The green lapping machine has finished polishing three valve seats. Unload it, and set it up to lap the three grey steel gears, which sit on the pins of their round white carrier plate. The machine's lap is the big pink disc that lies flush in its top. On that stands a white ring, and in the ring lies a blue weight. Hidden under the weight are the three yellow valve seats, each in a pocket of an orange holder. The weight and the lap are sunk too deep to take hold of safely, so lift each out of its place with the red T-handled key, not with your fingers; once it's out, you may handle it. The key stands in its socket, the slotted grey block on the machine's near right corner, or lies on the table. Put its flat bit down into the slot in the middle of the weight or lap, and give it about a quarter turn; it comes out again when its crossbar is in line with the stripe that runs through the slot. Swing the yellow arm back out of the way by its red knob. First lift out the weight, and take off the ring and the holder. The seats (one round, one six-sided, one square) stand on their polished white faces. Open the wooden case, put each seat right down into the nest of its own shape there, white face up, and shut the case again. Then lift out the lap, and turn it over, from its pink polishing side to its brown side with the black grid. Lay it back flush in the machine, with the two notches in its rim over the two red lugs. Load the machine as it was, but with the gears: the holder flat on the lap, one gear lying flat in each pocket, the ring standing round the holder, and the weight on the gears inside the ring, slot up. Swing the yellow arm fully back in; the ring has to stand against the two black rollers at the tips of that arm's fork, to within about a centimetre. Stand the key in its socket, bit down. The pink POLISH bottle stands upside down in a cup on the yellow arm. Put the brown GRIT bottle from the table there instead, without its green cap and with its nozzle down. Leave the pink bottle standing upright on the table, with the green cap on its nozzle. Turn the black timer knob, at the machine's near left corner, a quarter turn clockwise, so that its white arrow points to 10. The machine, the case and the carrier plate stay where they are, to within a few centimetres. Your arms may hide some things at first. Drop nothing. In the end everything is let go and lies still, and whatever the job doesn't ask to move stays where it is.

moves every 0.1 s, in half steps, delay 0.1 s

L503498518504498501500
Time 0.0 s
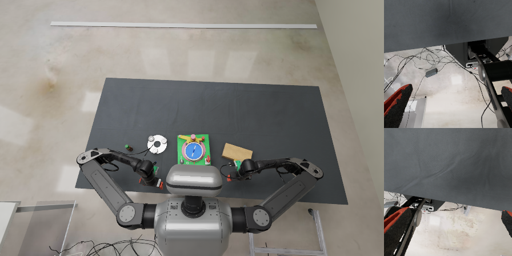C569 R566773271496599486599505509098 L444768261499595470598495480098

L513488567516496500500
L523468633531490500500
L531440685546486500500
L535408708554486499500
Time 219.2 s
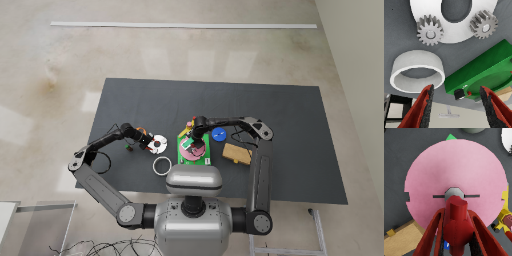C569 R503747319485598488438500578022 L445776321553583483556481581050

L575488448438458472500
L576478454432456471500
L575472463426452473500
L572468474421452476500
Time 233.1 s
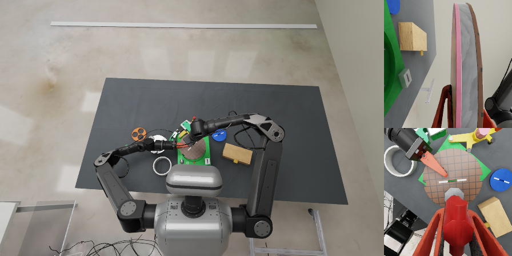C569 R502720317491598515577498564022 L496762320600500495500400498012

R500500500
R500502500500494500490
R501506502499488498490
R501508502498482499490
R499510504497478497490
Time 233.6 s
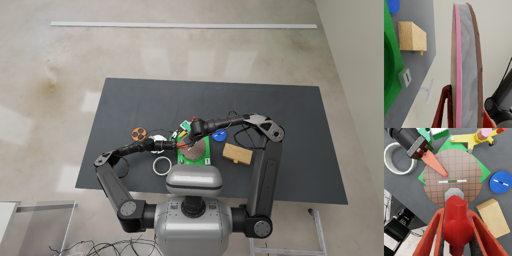C569 R502720317490598514571497570022 L496762320600500495500400499012

R501512504497474497490
R501514504497470497490
R501516504497466497490
R502518506497462497490
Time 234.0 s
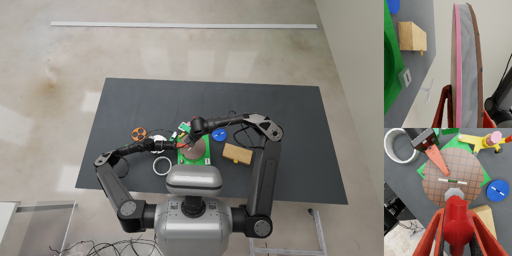C569 R502723318490599510554497584022 L496762320600500495500400499012

R502520506495460495490
R502522506495458495490
R502524506495456497490
R501524504495454497490
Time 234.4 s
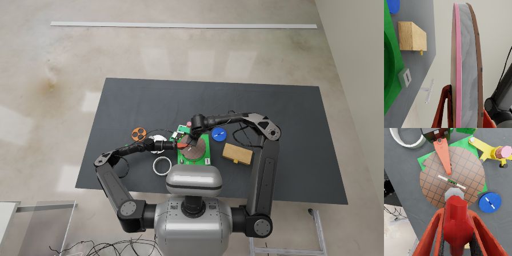C569 R502726320489599505525498597022 L496762320600500495500400499012

R501526504496452499490
R501526504494452500490
R501526504494452500490
R501524504496454501490
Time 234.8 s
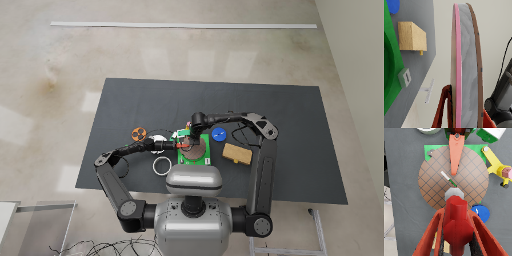C569 R502730321488599498489501599022 L496762320600500495500400499012

R501526502496456501490
R500526500495456504490
R501524502495458504490
R501522502495460504490
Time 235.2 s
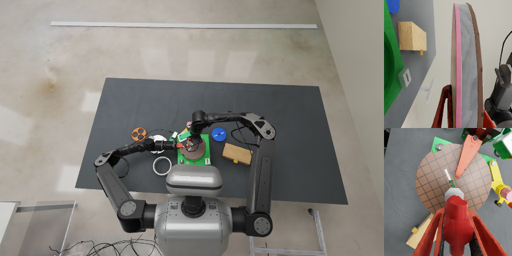C569 R502734322488599493461502592022 L496762320600500495500400499012

R501520502497464503490
R500520500497468503490
R499518498497472503490
R500516500497476503490
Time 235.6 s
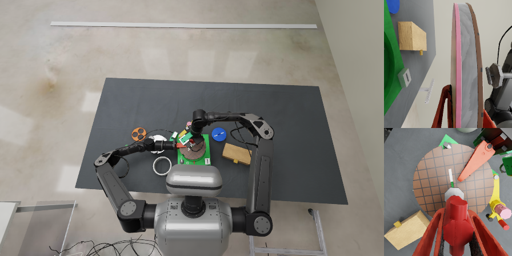C569 R502738323487598488437501578022 L496762320600500495500400499012

R500512500498480501490
R499510498498486501490
R499506498498490501490
R499504498
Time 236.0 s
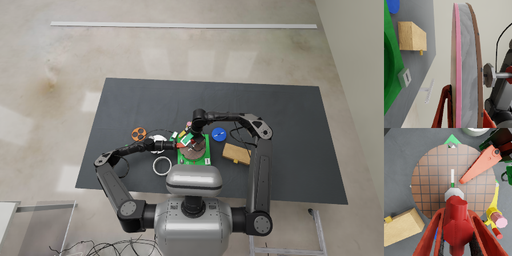C569 R502739323487598485429501570022 L496762320600500495500400499012

hold
hold
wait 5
R499510498502500499490
R499526496506500498490
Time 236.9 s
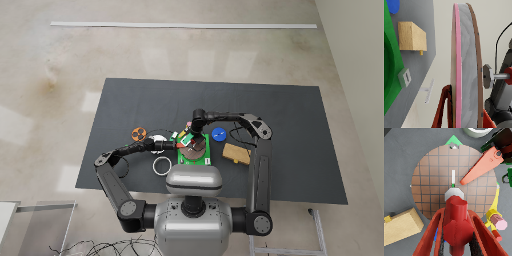C569 R502740323487598485428501570022 L496762320600500495500400499012

R498534494506498500490
R500522492
R501508498
hold
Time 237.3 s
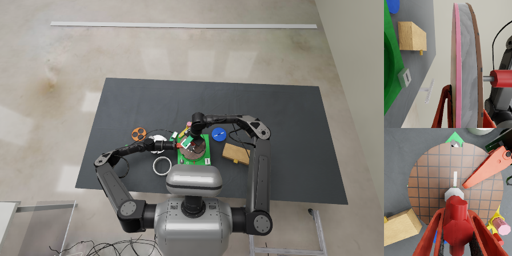C569 R502744322488598487427501568022 L496762320600500495500400499012

hold
hold
R499502502
hold
hold
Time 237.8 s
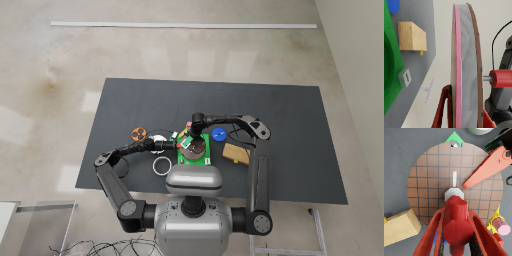C569 R502745322488598487427500569022 L496762320600500495500400499012

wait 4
R500504500
R500506500
R500506500
R501506498
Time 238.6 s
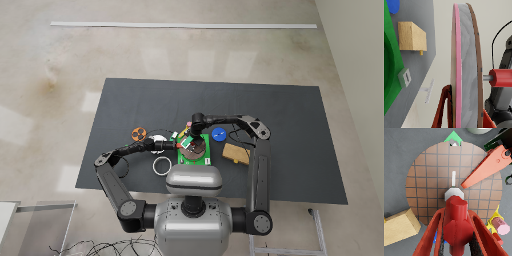C569 R502745322488599488427500569022 L496762320600500495500400499012

R501506498
R502506499
R502506501
R502506501
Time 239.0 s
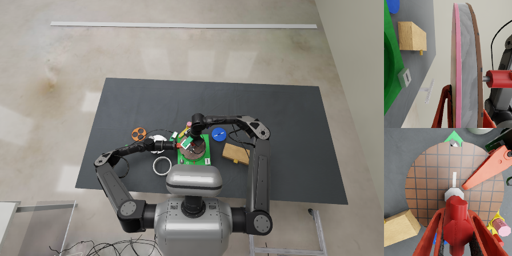C569 R501746322488599488427500569022 L496762320600500495500400499012

R502504501
hold
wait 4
R499504498
R497508497
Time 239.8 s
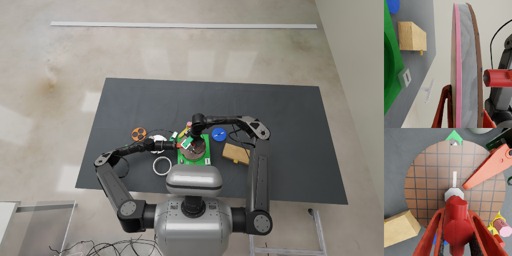C569 R502747322488599488427500569022 L496762320600500495500400499012

R497508497501500498490
R498504499502516499490
R500498500500530500490
R501498498501534502490
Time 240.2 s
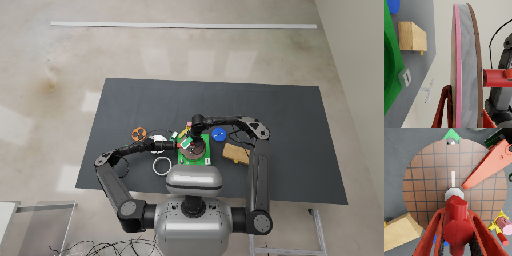C569 R501748321487599489435500576022 L496762320600500495500400499012

R502498501502536501490
R502498499502536499490
R502498499500534500490
R501498498501534502490
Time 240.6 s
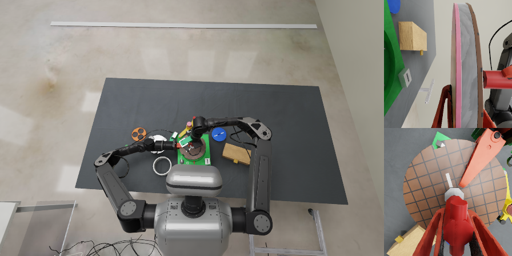C569 R502748321485599493458500591022 L496762320600500496500400499012

R500498500502534501490
R500498500502534501490
R500498500502534501490
R500500500502534499490
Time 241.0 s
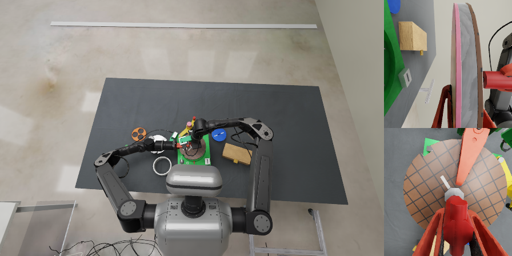C569 R502748321483599498483499599022 L496762320600500496500400499012

R502500499502534499490
R500498500502534499490
R499498498502534499490
R499498496502532499490
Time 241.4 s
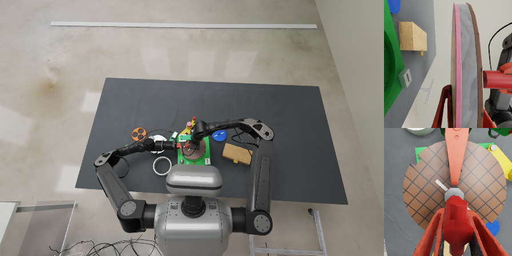C569 R502748320483599503506498600022 L496762320600500496500400499012

R497500497502528499490
R497500497500520500490
R497500497500522500490
R498500499502530499490
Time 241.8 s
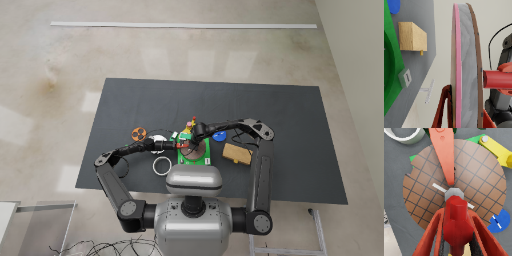C569 R502748320484598506529499596022 L496762320600500496500400499012

R498500499502534499490
R495498497502532499490
R495498497502532499490
R495500497504532499490
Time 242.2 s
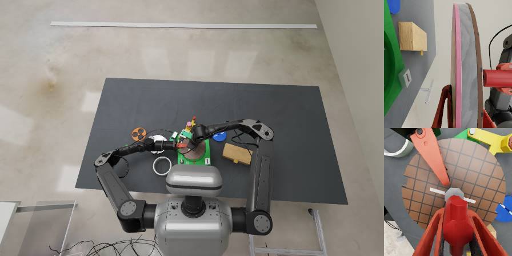C569 R502748320486598511553498585022 L496762320600500496500400499012

R495500495504532499490
R493500496502532499490
R493498496502518499490
R493498498
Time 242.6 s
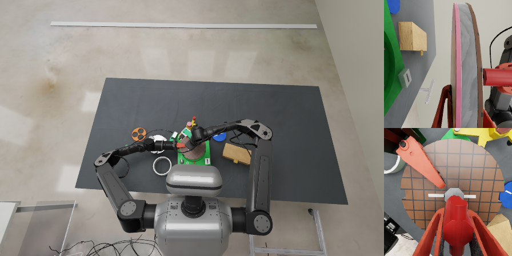C569 R502748320489598514569497572022 L496762320600500496500400499012

R495500497
R495500497
R495500497
R495500497
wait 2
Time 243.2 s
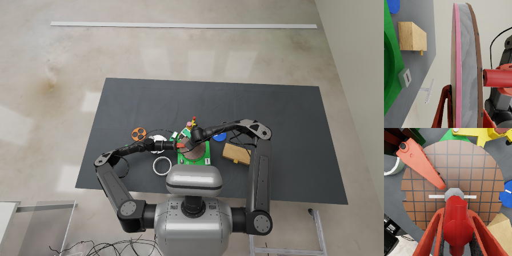C569 R501748320489598515570496572022 L496762320600500495500400499012

hold
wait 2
L500502500500500500540
L500500500500500500540
L499506502501500502532
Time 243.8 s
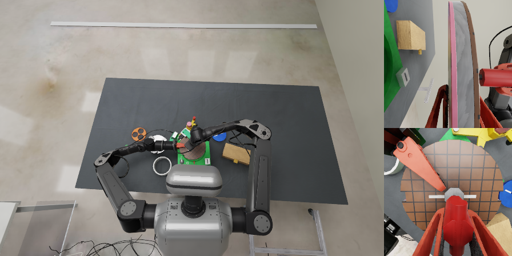C569 R501748319490598515569496572022 L496761319600499494499400499029

R503498503 L497512505499498504513
R503498503 L497510505
R501498504 L497508503
R501498502 L497506503
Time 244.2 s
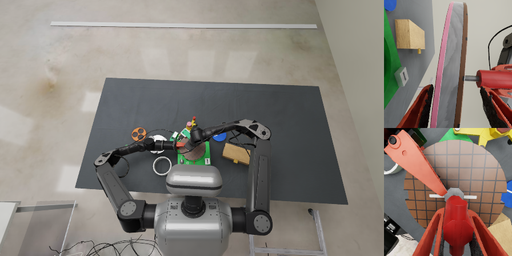C569 R501748319490598515569496572022 L497761319600499494499400499051

L497504503
L499502502
hold
hold
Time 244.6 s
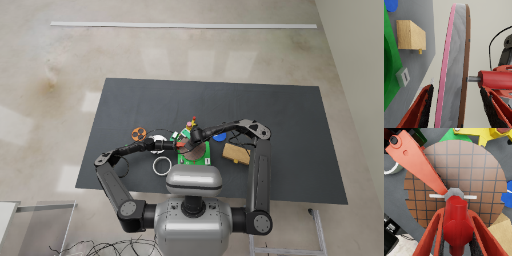C569 R501748319490598515569496572022 L497761319600500494500400499051

hold
L474502503
L415502509
L362500512
L367502514
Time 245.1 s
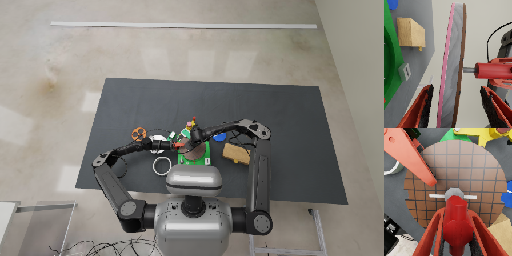C569 R501748319490598515569496572022 L485762320600499493499400499051

L426500510
L478496502
L501494498
L501494498
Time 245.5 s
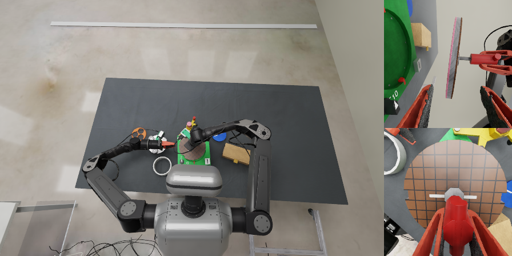C569 R501748319490598515569496572022 L475762321600501496501400499051

L501494498
L501496498
L501496498
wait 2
R500500500500498500490
R501504502498492501490
R501510504498484501490
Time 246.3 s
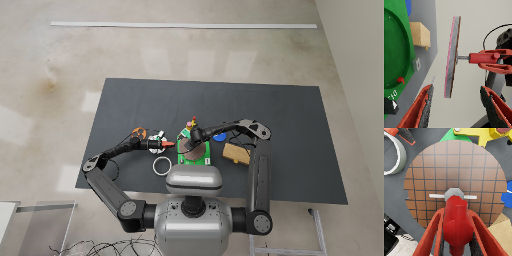C569 R501748319489598515567496574022 L475762321600501495501400499051

R504518505498476499490
R506524507496472499490
R507530509496468499490
R509532510496466499490
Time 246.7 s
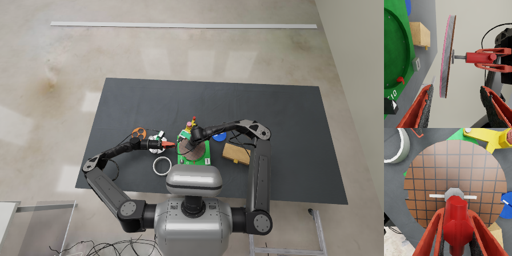C569 R501751320487599511549497587022 L475762321600501495501400499051

R509536510496464499490
R507536510496462501490
R509538510496462501490
R509536510497464503490
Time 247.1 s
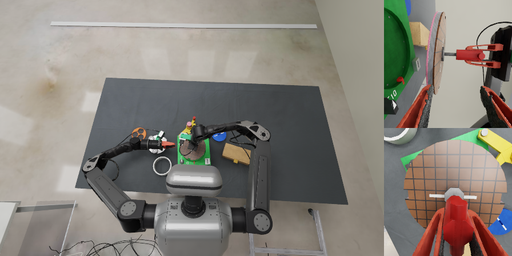C569 R502756322485599506526498597022 L475762321600501495501400499051

R509536510497468503490
R508532508497472503490
R508528506499476502490
R507522502499482502490
